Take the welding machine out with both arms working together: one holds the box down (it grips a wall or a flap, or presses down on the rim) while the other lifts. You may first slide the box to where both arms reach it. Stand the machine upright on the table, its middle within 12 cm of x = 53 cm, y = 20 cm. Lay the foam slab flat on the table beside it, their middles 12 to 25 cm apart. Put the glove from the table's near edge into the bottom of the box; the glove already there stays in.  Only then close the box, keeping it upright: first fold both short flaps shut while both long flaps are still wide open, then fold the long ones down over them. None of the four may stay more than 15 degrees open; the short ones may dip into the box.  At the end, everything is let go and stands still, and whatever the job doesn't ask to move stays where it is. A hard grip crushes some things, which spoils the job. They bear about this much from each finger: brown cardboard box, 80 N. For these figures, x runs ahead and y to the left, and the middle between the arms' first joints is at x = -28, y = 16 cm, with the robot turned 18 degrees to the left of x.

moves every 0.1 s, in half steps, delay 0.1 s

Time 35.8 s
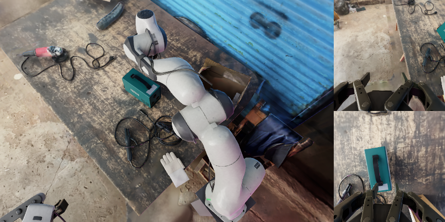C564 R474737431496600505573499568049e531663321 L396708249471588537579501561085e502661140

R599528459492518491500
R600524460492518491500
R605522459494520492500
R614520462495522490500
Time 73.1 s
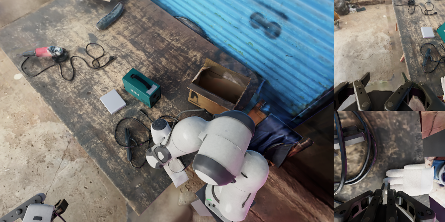C564 R499803322509598485552483416010e540640287 L396708250471588537579501561085e502662139

R504490501
R504468501
R503446503
R500410506
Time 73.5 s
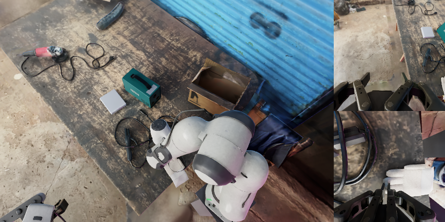C564 R499803323511598486552483416010e540640287 L396708250471588537579501561085e502662139

R494374506
R487340507496502507491
R484318503495502509491
R489354496495502509491
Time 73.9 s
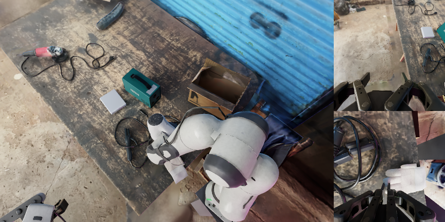C564 R499792326513598487551482416010e549636284 L396708250471588537579501561085e502662139

R494366494497500510491
R497378495498500508491
R498396493496500505491
R498408493496500505491
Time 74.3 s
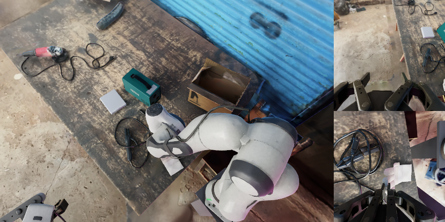C564 R497775328511598487551483416010e563633279 L396708250471588537579501561085e502662139

R501432490496500505491
R504452487
R505466485
R505470485
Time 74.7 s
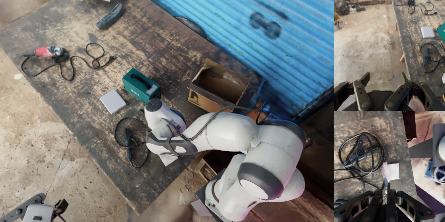C564 R496769329511599487551483416010e567633278 L396708250471588537579501561085e502662139

R505470485
R502470486
R499472489
R497480491
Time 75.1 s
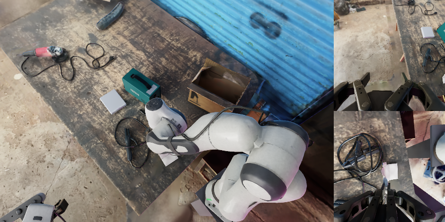C564 R497767329511598485551482416010e569633277 L396708250471588537579501561085e502662139

R499492491
R500502492
R502508494
R501508498
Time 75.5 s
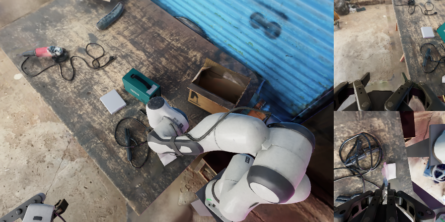C564 R496764327509598485551482416010e572632276 L396708250471588537579501561085e502662139

R499506502
R496504505
R496504505
R496504505
R496504505
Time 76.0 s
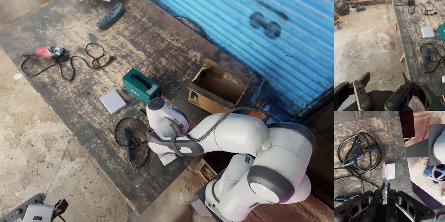C564 R497765327509598485551482416010e572632276 L396708250471588537579501561085e502662139

R497504503
R499504502
R499504502
hold
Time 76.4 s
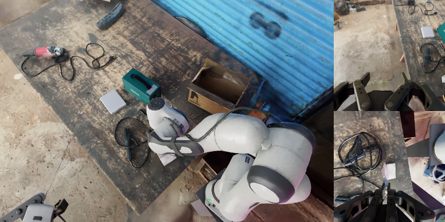C564 R497765327509598485551483416010e572632276 L396708250471588537579501561085e502662139

hold
hold
hold
hold
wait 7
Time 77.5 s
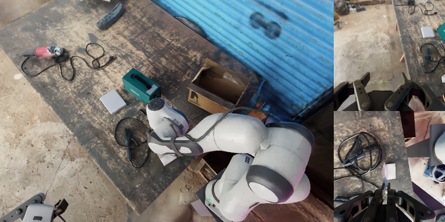C564 R497765327509598485552483416010e572632276 L396708250471588537579501561085e502662139

hold
R501484504
R504472508
R510438514
R519406519
R532370527500498500491
R542344534
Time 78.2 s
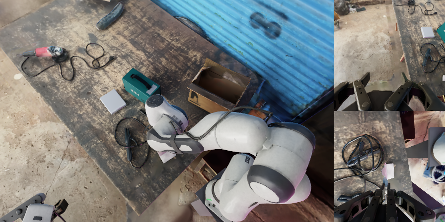C564 R497760330510598485552482416010e574633275 L396708250471588537579501561085e502662139

R557338547503494505491
R566342556504492508491
R575358569506488508491
R581370577506484508491e556512461
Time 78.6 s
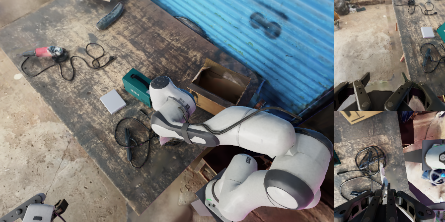C564 R503739339509599487555484418010e583633272 L396708250471588537579501561085e502662139

R581378582506482508491e539510468
R580382586506482506491
R580382588508482507491
R578380587508482507491
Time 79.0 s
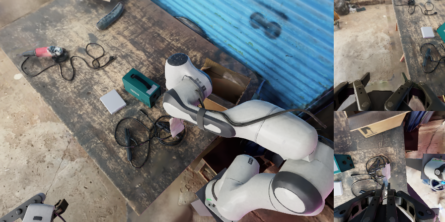C564 R514723354506599492563490423010e589635269 L396708250471588537579501561085e502662139

R578378585508482507491
R579378583506482506491
R579384583506482506491
R580390588505482504491
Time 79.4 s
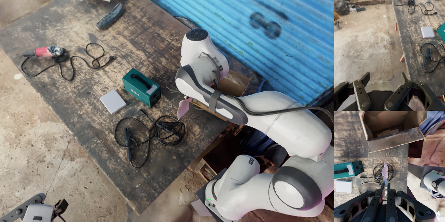C564 R525707369502600497570497429010e590635269 L396708250471588537579501561085e502662139

R574416584504484501491
R567440580503486499491
R560458575501488496491
R538472552498492493491
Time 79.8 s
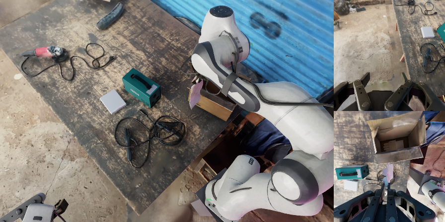C564 R537695382497600501576503435010e590635272 L396708250471588537579501561085e502662139

R538480552498492493491
R542482555497492495491
R551484564497490497491
R542484553496494499491
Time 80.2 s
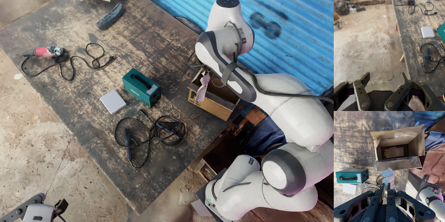C564 R544694391500600502579501439010e586634276 L396708250471588537579501561085e502662139

R540486554496494501491
R538488558496492501491
R544490566496492501491
R533490554496494501491
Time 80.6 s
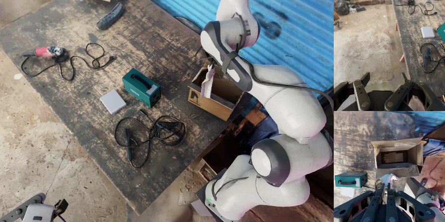C564 R552694400500600502582501442010e580634281 L396708250471588537579501561085e502662139

R533506554496494501491
R533520556496494501491
R531526554
R529546549
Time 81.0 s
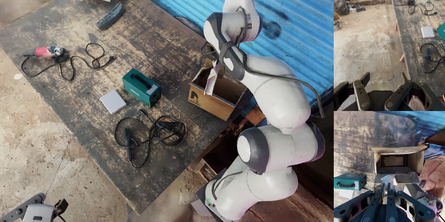C564 R558696407500600500584500445010e573634287 L396708250471588537579501561085e502662139

R522564544500500500491
R515578538
R508590528501500503491
R507598519
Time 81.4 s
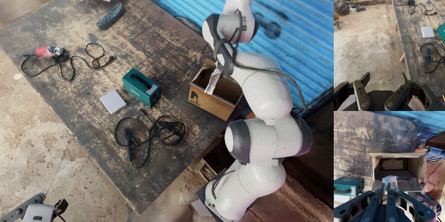C564 R562705413502600500584498446010e567635292 L396708250471588537579501561085e502662139

R503602509
R501580504
R499580502501502504491
R497584503
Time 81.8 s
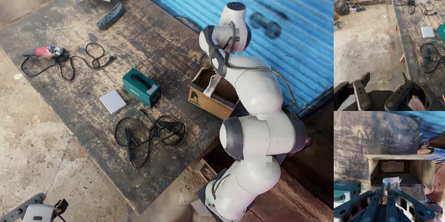C564 R563719415503600500584497447010e564636294 L396708250471588537579501561085e502662139

R497594503503500505491
R497580503503500505491e495504511
R497584501
R497586503503502505491
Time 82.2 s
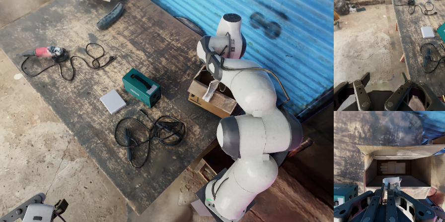C564 R563731415504600501585497447010e562637295 L396708250471588537579501561085e502662139

R497596501503502505491
R499584497
R503590490501502504491
R507596485501502504491
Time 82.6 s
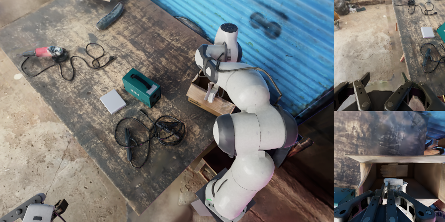C564 R564742417504600504585498447010e560638298 L396708250471588537579501561085e502662139

R510604480501502503491
R508580482
R519572479504502501491
R528568477508502502491
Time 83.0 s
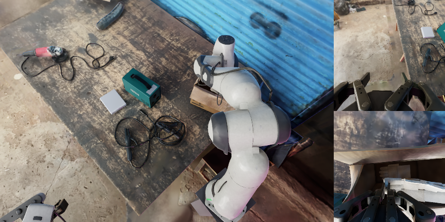C564 R566755415507600505585497447010e557639300 L396708250471588537579501561085e502662139

R536570471510502503491
R552568462510504501491
R557560459511504499491
R555550458511504499491
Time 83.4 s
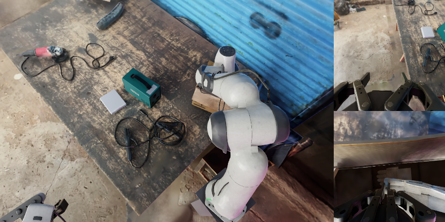C564 R572764413509599511585498447010e557639301 L396708250471588537579501561085e502662139

R540534464506502500491
R535524467504500501491
R530516472504500501491
R529512473506500502491
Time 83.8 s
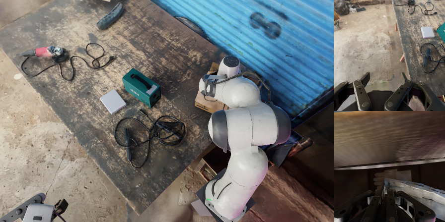C564 R579770409511598515584498446010e558639301 L396708250471588537579501561085e502662139

R527512473
R521510473504500501491
R517506474
R513504477
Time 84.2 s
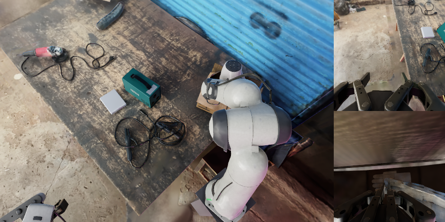C564 R583772408513598517585498447010e558639301 L396708250471588537579501561085e502662139

R512504476503502505491
R513504477
R512504476
R507502479503502505517
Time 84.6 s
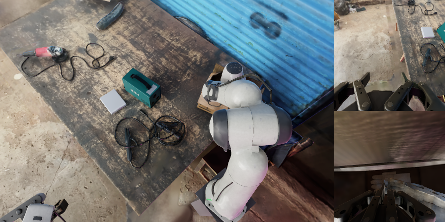C564 R585773407514597518585498447010e559639301 L396708250471588537579501561085e502662139

R502498482503502505517
R499498483501500504517
R497496482500502506509
R495496484500502506500
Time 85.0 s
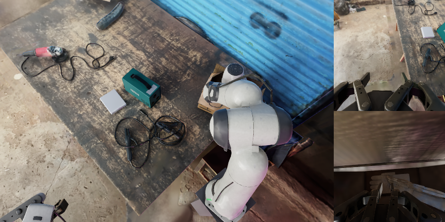C564 R586774406515597519585498447027e559639301 L396708250471588537579501561085e502662139

R494496486500502506500
R493494489500500506500
R492494493
R495494496
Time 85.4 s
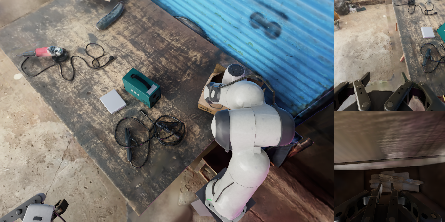C564 R586774405513597518584499446026e560639300 L396708250471588537579501561085e502662139

R496496499
hold
hold
R498504499
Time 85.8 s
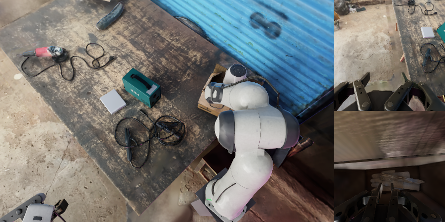C564 R586773404511597519584501446026e562638299 L396708250471588537579501561085e502662139

R500504500
R500504500
R502504501
R504504501
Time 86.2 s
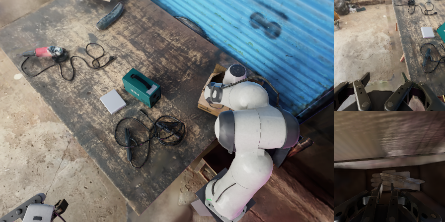C564 R585773404511597519584501446026e562638299 L396708250471588537579501561085e502662139

R504504501
R504502501
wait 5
R503488503
R503476503
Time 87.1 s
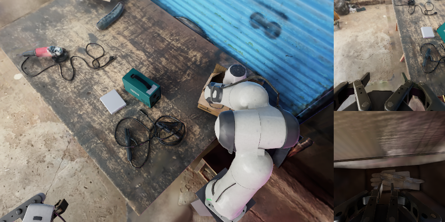C564 R585773404511598519585500447026e562638299 L396708250471588537579501561085e502662139

R504440501496498501500
R500408500494498506500
R492368500492498512491
R487342496493498517491
